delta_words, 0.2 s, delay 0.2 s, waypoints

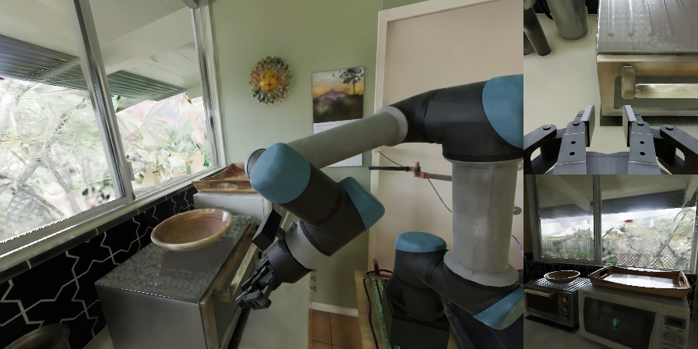R -53 319 330, -68 71 18, 25 0 97, 27. Camera 597, -2 22 97, 100 7 0

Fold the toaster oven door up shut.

R right 43 up 35 near 4 tipaway 0 open 58
